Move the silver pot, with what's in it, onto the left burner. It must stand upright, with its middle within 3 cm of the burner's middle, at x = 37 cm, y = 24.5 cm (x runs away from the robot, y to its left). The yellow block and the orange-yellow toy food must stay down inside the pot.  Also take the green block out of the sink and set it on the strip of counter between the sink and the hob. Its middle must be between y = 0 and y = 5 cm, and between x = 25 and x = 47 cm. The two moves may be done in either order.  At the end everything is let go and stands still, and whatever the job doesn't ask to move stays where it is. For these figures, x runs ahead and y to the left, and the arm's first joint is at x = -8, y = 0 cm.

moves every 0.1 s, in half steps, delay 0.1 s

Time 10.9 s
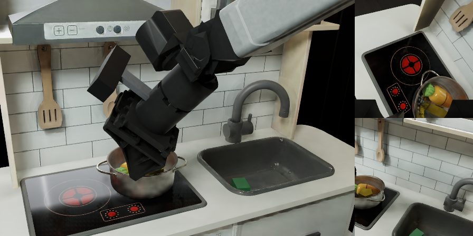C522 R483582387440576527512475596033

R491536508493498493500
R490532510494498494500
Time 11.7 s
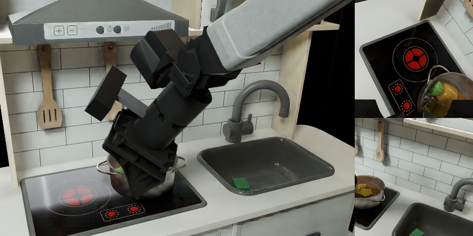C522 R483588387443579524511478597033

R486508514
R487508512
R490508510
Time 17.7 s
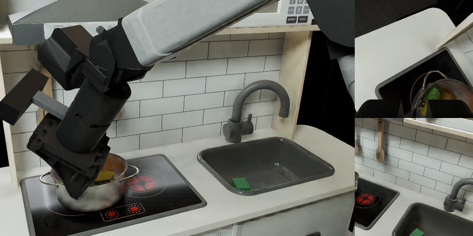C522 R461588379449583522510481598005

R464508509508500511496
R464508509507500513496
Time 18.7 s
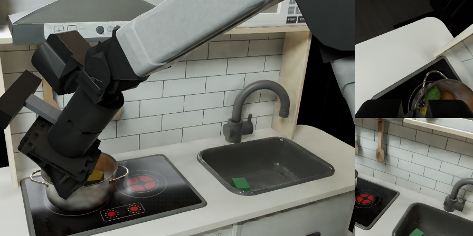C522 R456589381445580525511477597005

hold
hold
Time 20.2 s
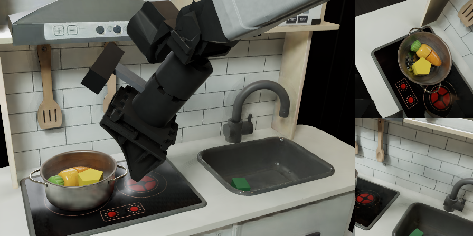C522 R490581387445582519510484598035

R612498550496466507506
R611502552494466506500
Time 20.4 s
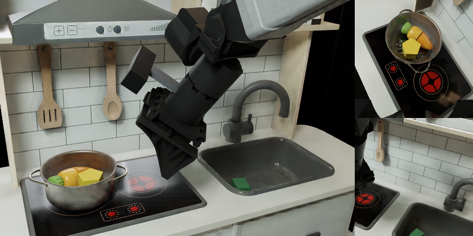C522 R497581391444581517508485599038

R609508553491466505505
R606508559491466505500
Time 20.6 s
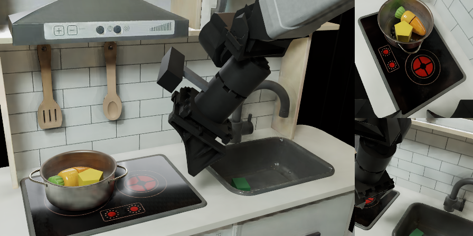C522 R508584397444582513504487599041

R603500562496468507506
R601496559497468508500
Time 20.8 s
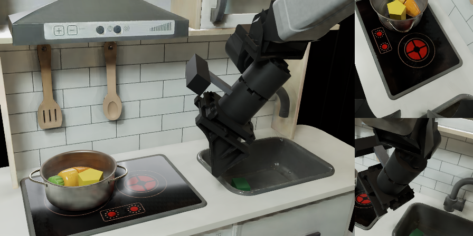C522 R520587405443582507499491600044

R581496547497472508500
R560498537497474508500
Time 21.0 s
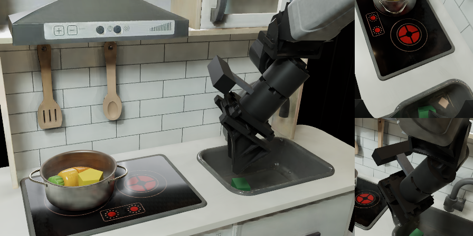C522 R526589409442582505496492600046

R539502526498478507500
R522504526500482508500
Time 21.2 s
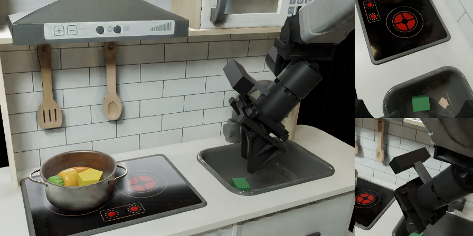C522 R533592413442581501491493599046

R511510529500486508500
R502514534501490507500
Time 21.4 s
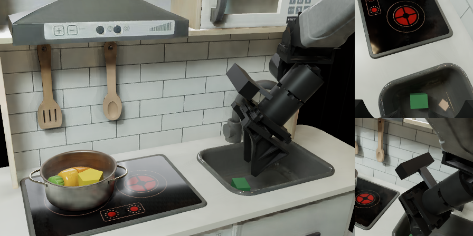C522 R534594415441581497488494599046

R502502528503494506500
R501488518504496507500
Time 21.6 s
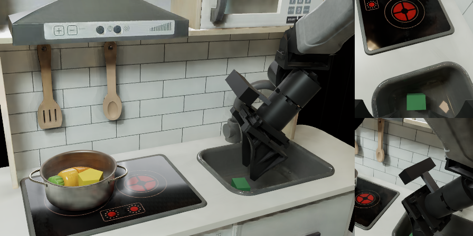C522 R534598416441581495486496599046

R501474516506496506500
R501470516507498507500
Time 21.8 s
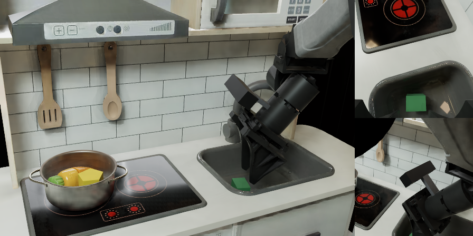C522 R534598416441581495486496599046

R503470514506498506500
R501472513506498506500
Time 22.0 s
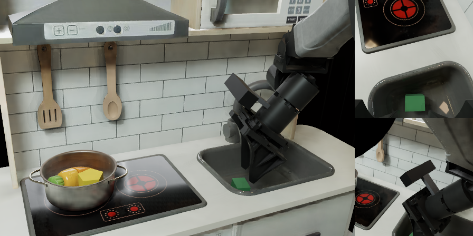C522 R534598417441581495486495599046

R501476510504498504500
R501484504
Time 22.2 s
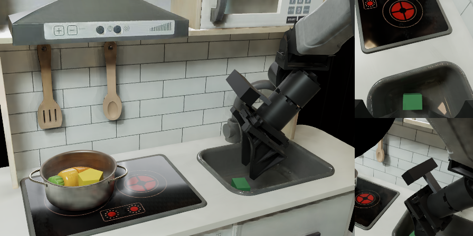C522 R534596419440580497485493599046

R499490499
R500494497
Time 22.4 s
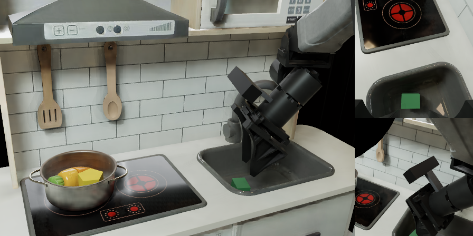C522 R534595418439579496485493599046

R500496500
R501496501
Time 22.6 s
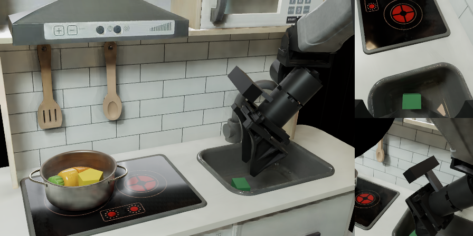C522 R534595418439579496485494599046

R500496503
R500496503
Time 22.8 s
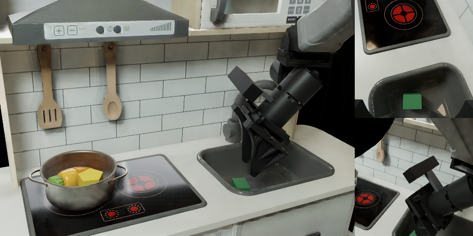C522 R534595418439579496485494599046

R500496503
R500496503
R500496503
R500496503
R500496503
R500496503
R500496503
R500496503
R500496503
R500496503
R500496503
R489514500497498500500
R482526495494496500500
R480534494492496500500
R478546491489494500500
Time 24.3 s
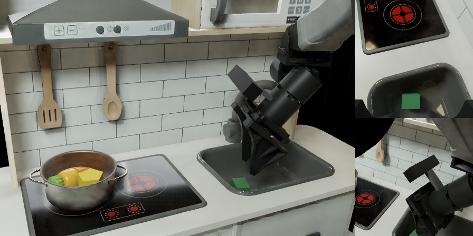C522 R534595419439579496484493599046

R478554488487494498500
R479560484484496498500
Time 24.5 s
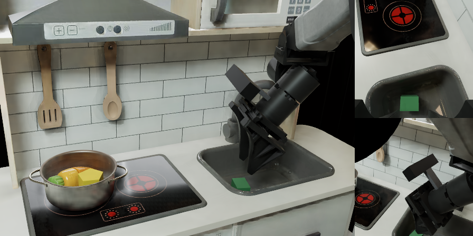C522 R532595419439579496483493598046

R482558481484496498500
R483554486486496500500
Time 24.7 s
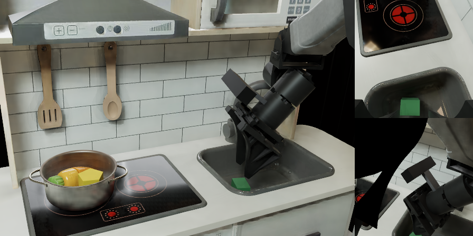C522 R531597418439579493482494598046

R486548488487498498500
R486546488489498500500
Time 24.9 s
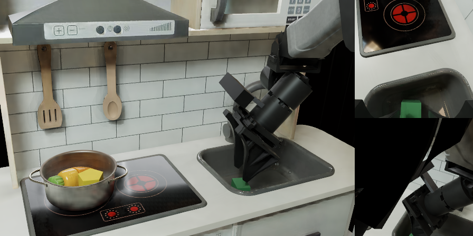C522 R530599418439579492482496598046

R486546486487498498500
R486548486487498498500
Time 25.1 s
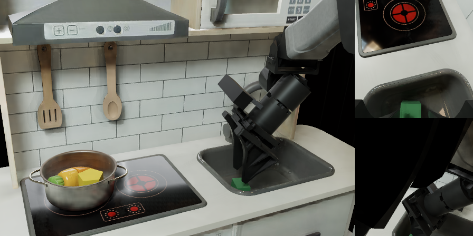C522 R530600418440579491481496598046

R488546487489498500500
R490542487489498500500
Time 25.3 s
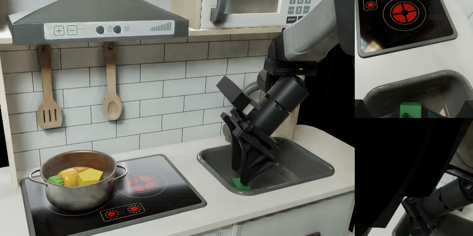C522 R529601418440579490481497598046

R492538489490500498500
R492536489490500498500
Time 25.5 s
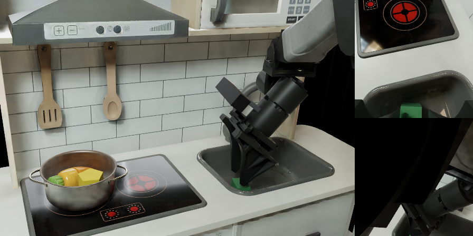C522 R529601418440579490480497598046

R493536487490500498500
R493536487490498498500
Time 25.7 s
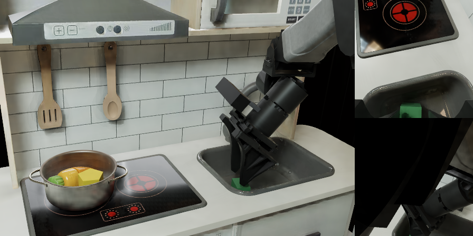C522 R529601418440579490481497598046

R495532489492500500500
R497520494
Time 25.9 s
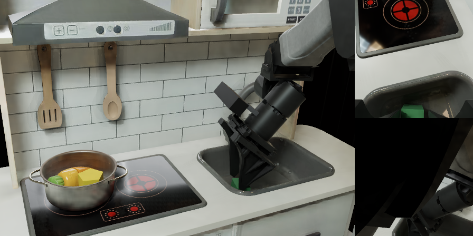C522 R529604417440579488480500598046

R500506500
hold
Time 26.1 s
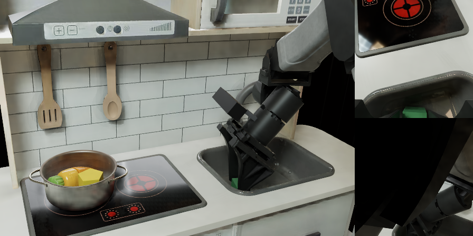C522 R528605416440579487480502598046

hold
hold
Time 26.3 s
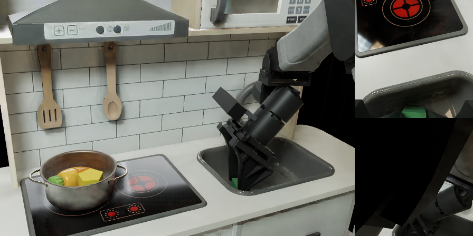C522 R528605417440579487480501598046

hold
R500500497500500500460
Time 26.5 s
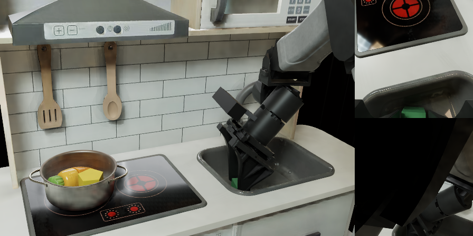C522 R528605417440579487480501598046

R500500497500500500460
R500500497500500500466
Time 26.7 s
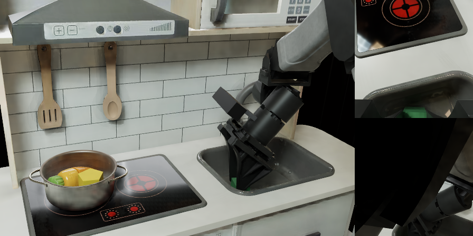C522 R528605417440579487480501598034

R500500497500498500467
R500500497500498500467
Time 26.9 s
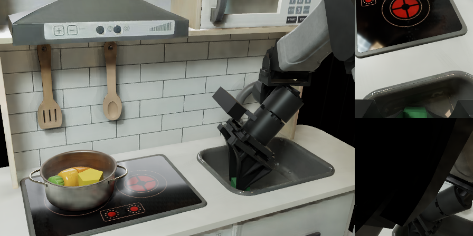C522 R528605417440579487481501598034

R500500497500498500467
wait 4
R507462485500506500490
R515424472500512500490
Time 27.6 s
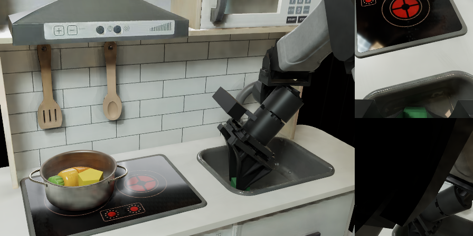C522 R528605417440579487481501598034

R519384457500520500490
R522346457503528500490
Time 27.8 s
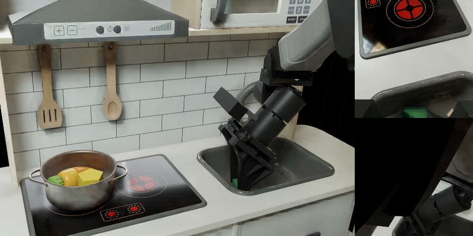C522 R529603414440579487482503598034

R508360465503540500490
R498396466497552500490
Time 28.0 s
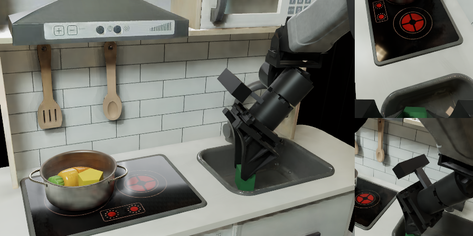C522 R529592412439579492487499599034

R485446470493558501490
R479474484494562500490
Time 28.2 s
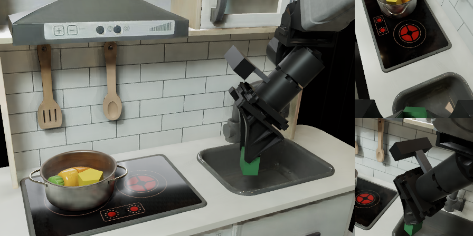C522 R529584408438579499498500600034

R470480498500562497490
R471476514506566497490
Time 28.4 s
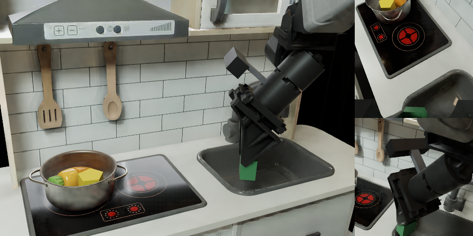C522 R527585405439579503511505599034

R474472522510568496490
R477472525511570497490
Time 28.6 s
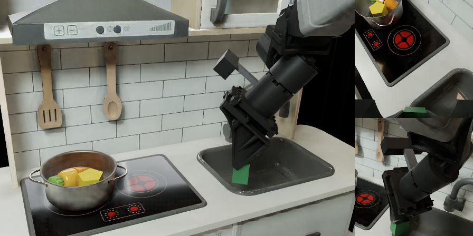C522 R524585403441580510524506597034

R477474525511570497490
R477474525510572499490
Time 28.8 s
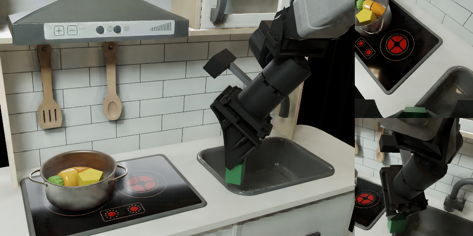C522 R521585403445581520540505591034

R478474524510572499490
R480472522511572500490
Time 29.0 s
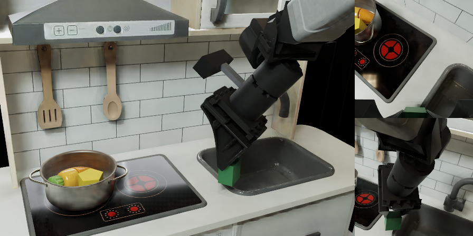C522 R519585403448582526550504587034

R481472521511572500490
R481472518511572500490
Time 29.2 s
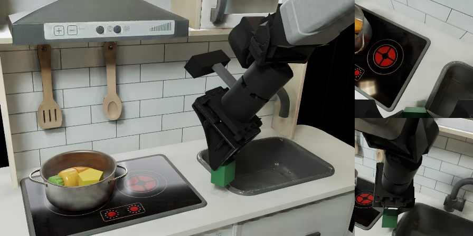C522 R517586403454582533561503579034

R483474519511568500490
R487476518511566500490
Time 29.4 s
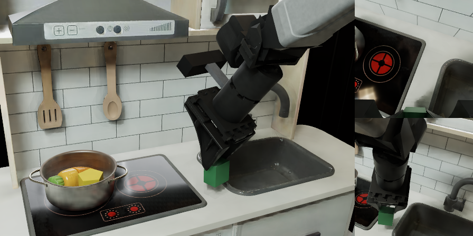C522 R513586403461583540574502567034

R497478517511554500490
R501482516510546502490
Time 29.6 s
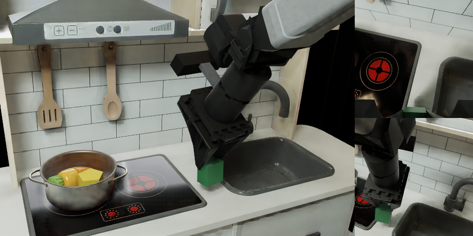C522 R512586403465583544580501561034

R505488514510536502490
R505492511508532500490
